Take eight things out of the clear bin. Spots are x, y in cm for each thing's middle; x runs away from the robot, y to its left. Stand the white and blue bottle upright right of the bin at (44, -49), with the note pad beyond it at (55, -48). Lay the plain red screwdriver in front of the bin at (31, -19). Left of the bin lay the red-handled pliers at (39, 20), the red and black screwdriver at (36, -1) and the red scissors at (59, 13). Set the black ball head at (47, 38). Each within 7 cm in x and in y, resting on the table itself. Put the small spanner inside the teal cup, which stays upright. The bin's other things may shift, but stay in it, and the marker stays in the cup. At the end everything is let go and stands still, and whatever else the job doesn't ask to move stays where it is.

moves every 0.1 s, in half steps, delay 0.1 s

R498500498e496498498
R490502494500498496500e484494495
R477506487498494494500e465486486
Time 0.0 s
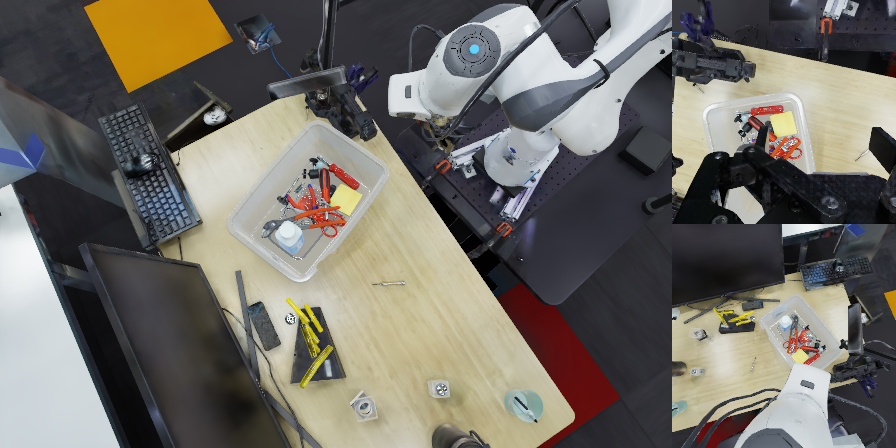C574 R541710359499598521567516427087e647643400

R459510478499490488500e441478477
R440512467497484484500e412470466
R420516458497482480500e384464450
R404526449497480476500e363466433
R393536443499478474500e348470416
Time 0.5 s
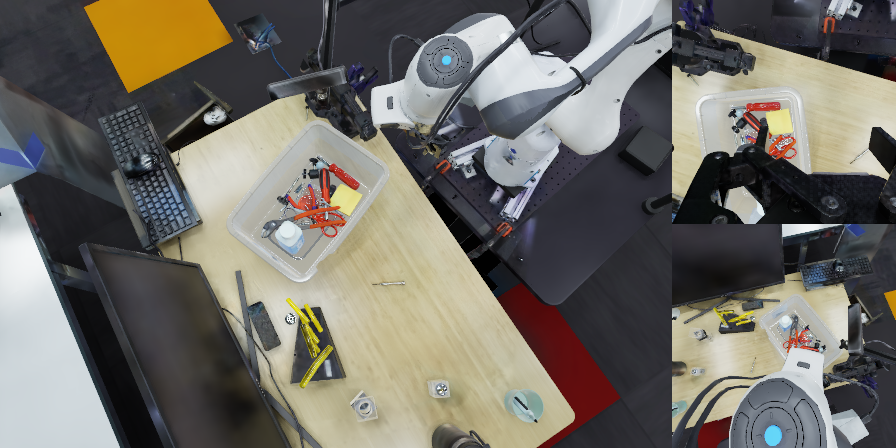C574 R533714356505598521574511434087e636640394

R381548438501478474500e337480398
R371558438505476474500e332494382
R365568437509474476500e330510367
R361578439513472479500e333530354
R359586439517470481500e339550346
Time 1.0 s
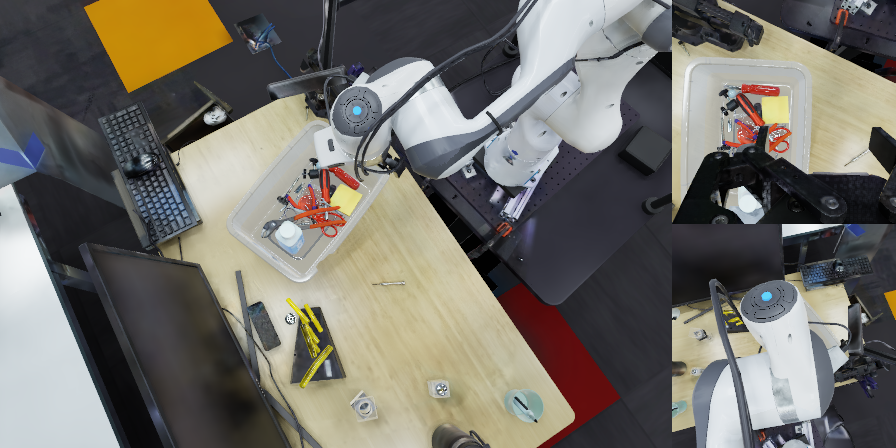C574 R515724348514596525584502445087e613638379

R359592439519470483500e352570338
R361592439523466485500e368590331
R365590437527464489500e386606328
R371586436530460493500e404622333
R379584434532458496500e422634342
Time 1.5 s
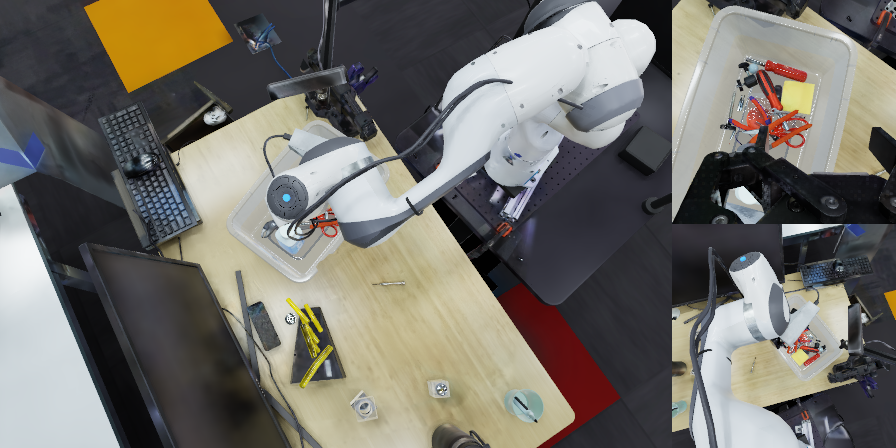C574 R493743339516590541594499465087e590649353

R389578430534456498500e439640353
R399570427534454498500e457644366
R412564424534454500500e470644380
R422556422532456500500e481640395
R434548425530458499500e488632411
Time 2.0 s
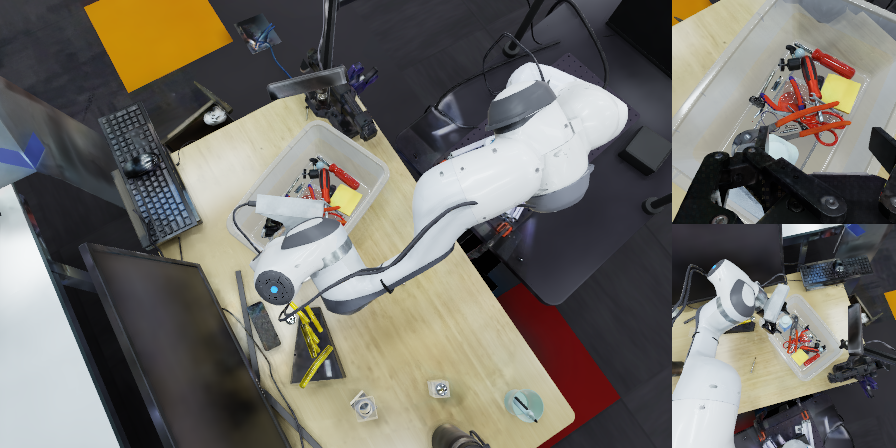C574 R476761325502577563600501495087e580673328

R445540429528462499500e493620430
R455532440524468499500e497602446
R466522452518474499500e498582460
R474510469512482499500e499558474
R481496483506490498500e499534486
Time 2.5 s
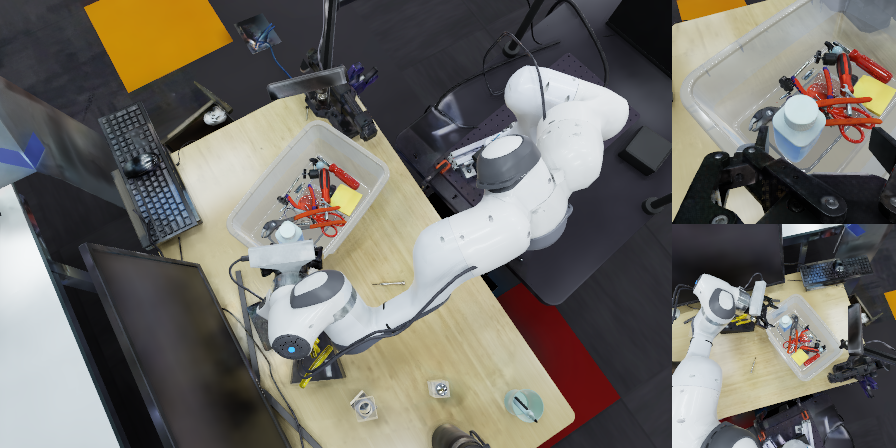C574 R470769315490568572599500514087e580689317

R486490491
R492486496
R494486498
R496490498
R498492498
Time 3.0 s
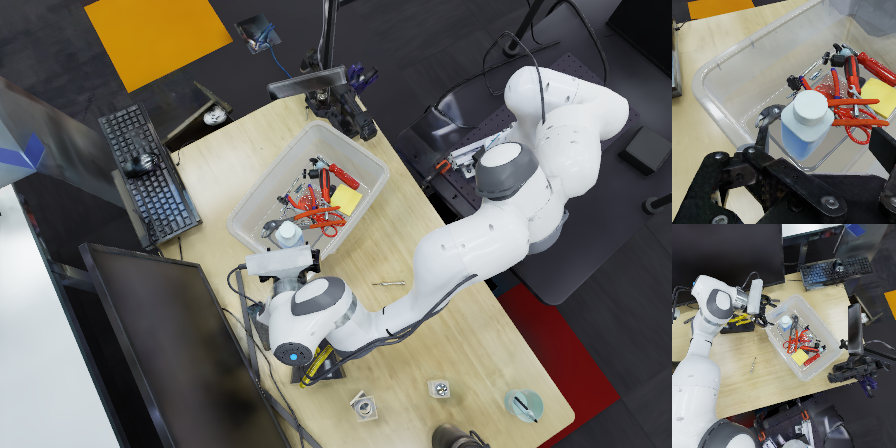C574 R468769314487567573598500517087e580692316

hold
hold
hold
hold
hold
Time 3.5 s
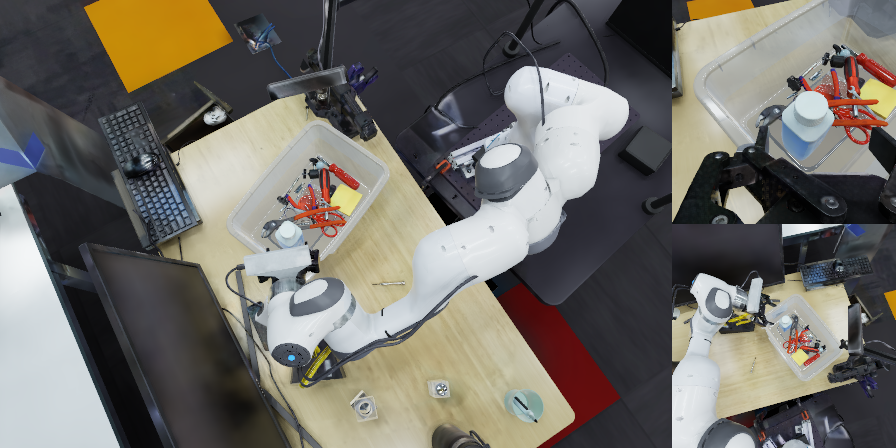C574 R468768313488567573598499517087e580693315

hold
hold
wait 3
R501512516500500500486
R499524530500500500486
R498538550500500500475
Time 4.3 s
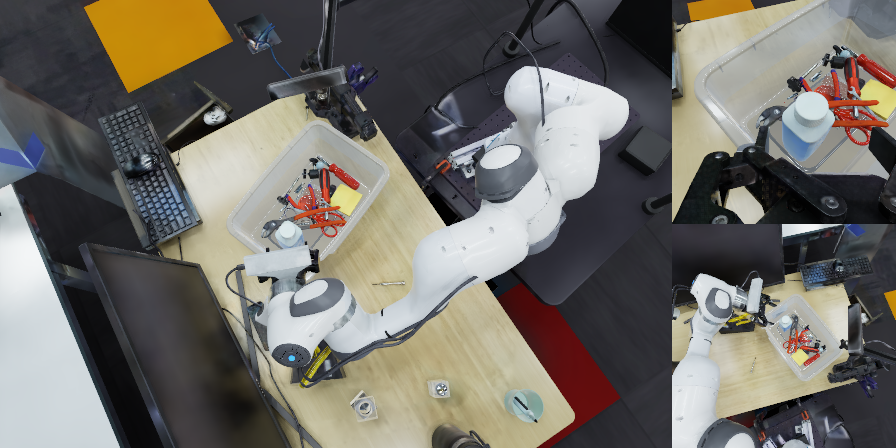C574 R468768314488567574599499517081e580693315

R493552562500500502488
R493556568500500502489
R495558566
R495548554
R498540542
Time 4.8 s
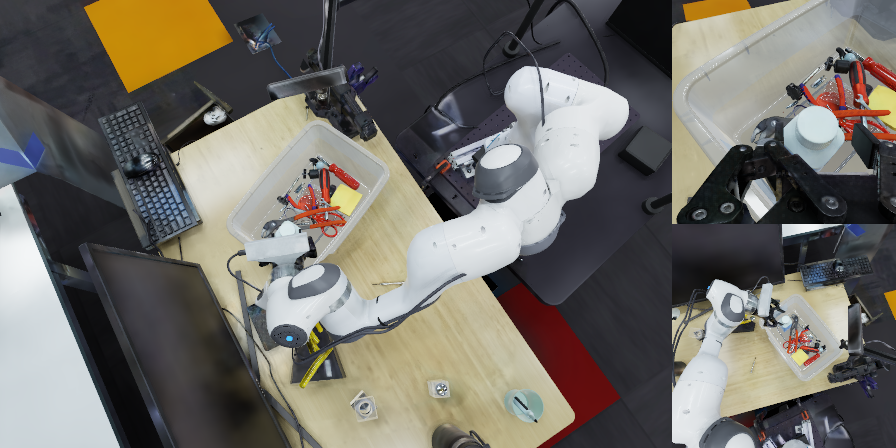C574 R466776324489566574599499516063e580693315

R499528526
R499518514
R500512508
R500510504
R500510504
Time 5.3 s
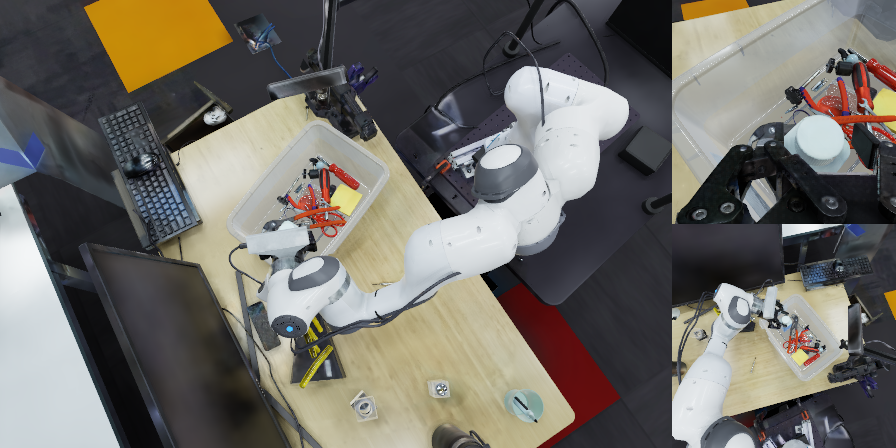C574 R466780328488566574599499516062e580693315

R502508504
R502506504
R504502500
R504498498
R504498496
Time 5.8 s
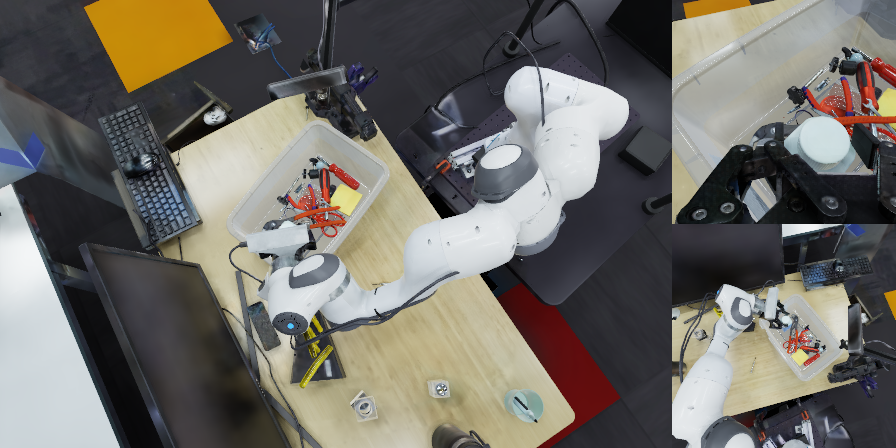C574 R466781328488566574599499517062e580693315

R504496498498500500460
R502496500498500500460
R502496500498500500460
R504502500498500498460
R504508502500500498460
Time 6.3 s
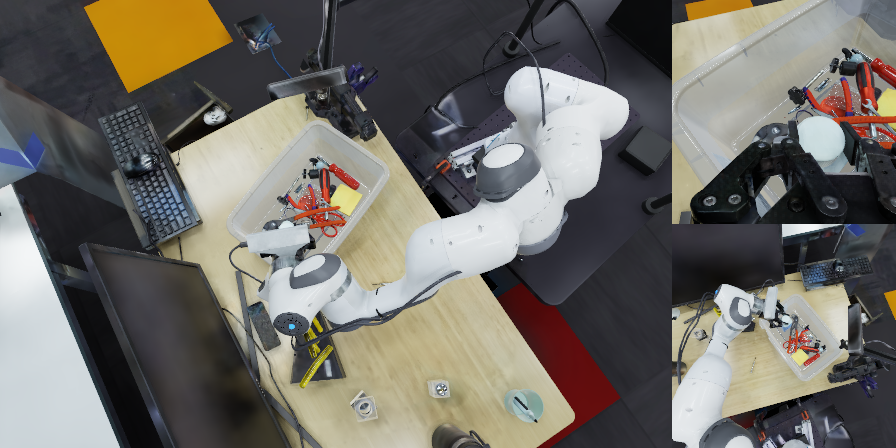C574 R466780328487566574598500517040e580692315

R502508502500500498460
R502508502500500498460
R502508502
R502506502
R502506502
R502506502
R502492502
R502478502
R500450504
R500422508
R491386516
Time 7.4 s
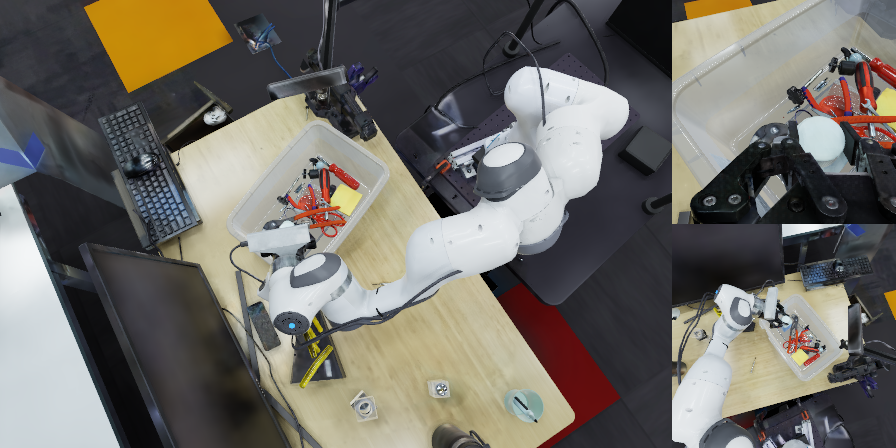C574 R466779328488567573599500517040e580690316

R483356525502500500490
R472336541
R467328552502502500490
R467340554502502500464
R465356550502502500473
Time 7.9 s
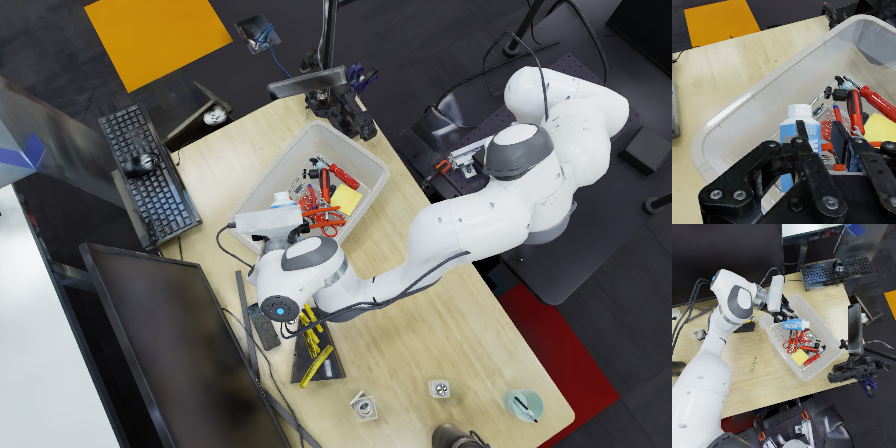C574 R463759334489568573599500515024e581683319

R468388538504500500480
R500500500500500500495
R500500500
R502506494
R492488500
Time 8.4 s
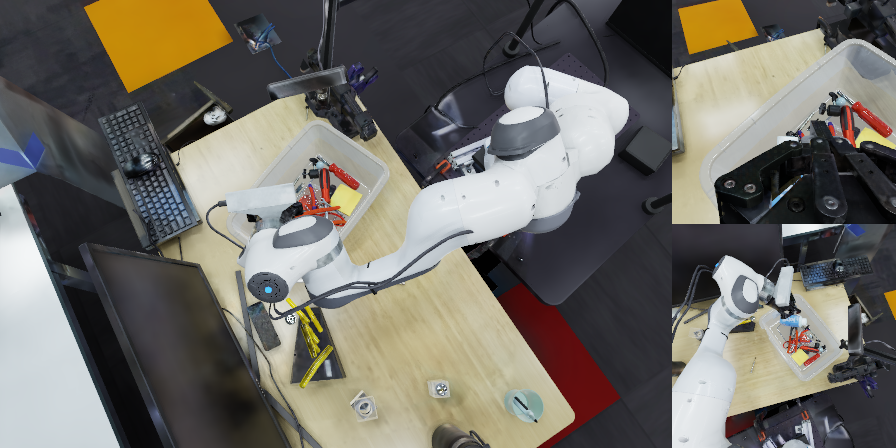C574 R463751339491569571599498514000e581677323

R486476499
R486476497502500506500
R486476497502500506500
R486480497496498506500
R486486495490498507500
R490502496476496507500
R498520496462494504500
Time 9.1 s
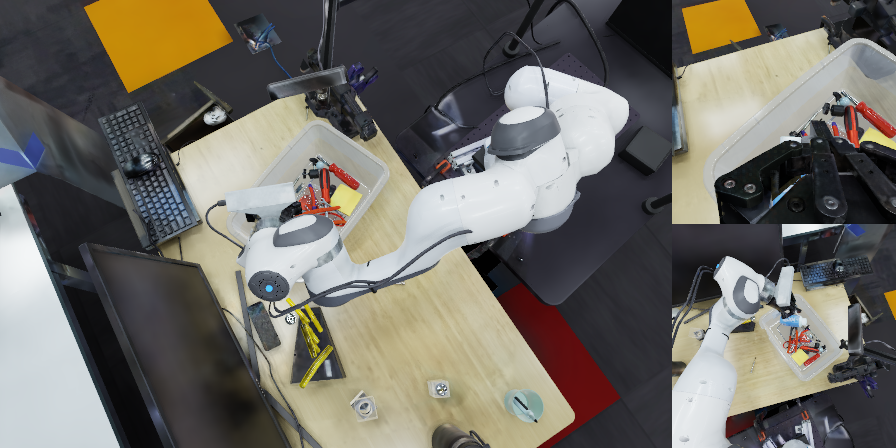C574 R461751339489570570599500515000e581677324

R506530500452492504500
R512534503446492501500
R516538501444490499500
R518540495442488497500
R516544493442486499500
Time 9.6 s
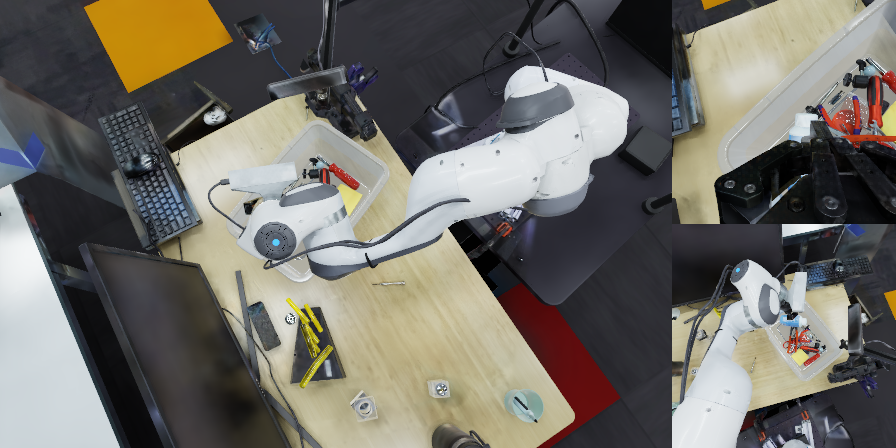C574 R459758340483586549598509518000e583668330

R512544495442486501500
R508548498444486503514
R508550502444486507508
R506558508449486514522
R503564514455486518512
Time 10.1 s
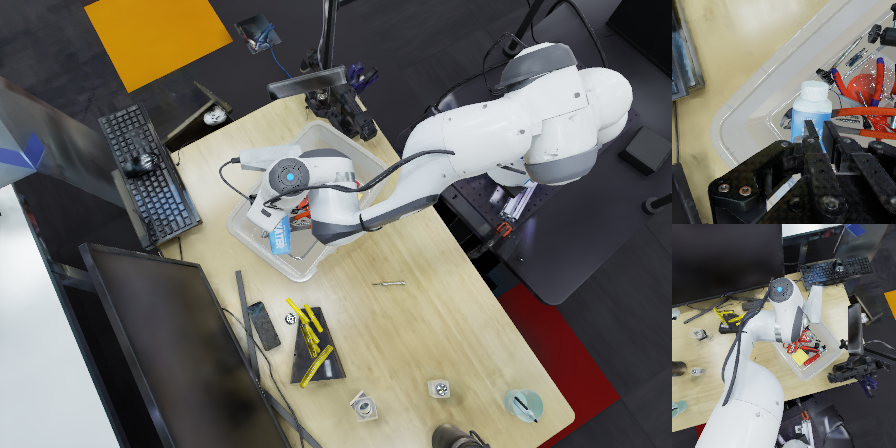C574 R459771341476596513596521521009e582660341

R506542508471490515514
R505536512481492517525
R502528508485494519522
R502528508487494521521
R502518510491494516509
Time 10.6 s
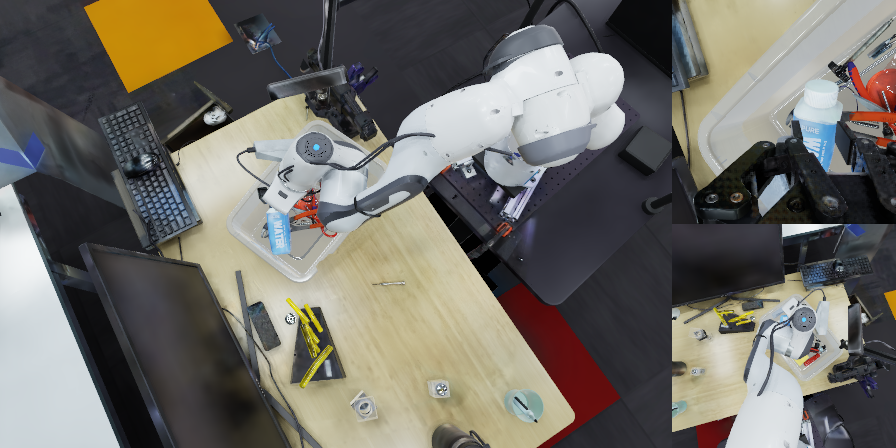C574 R459781344465594500592534521040e578658347

R503498518493496514511
R503482518493496512512
R503472518491494512512
R507470516492494510500
R507470514494494508500
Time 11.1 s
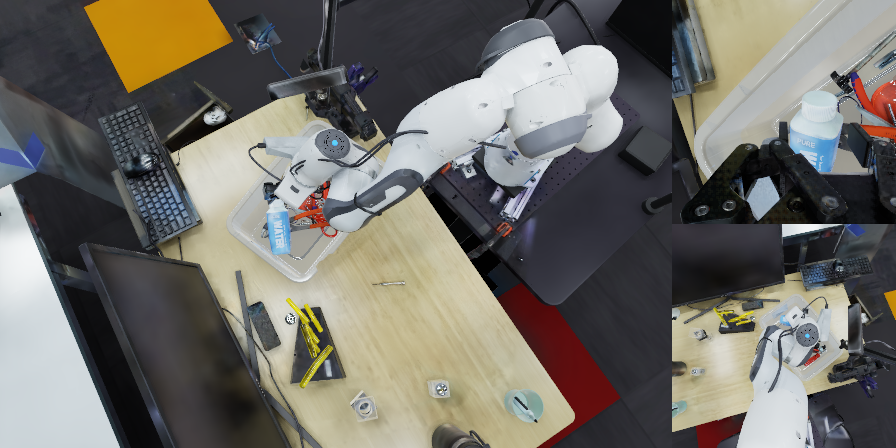C574 R460783348457590498588542521056e577658350

R507468512494496506500
R508466508496496504500
R504472504496496504500
R502478500
R500482500
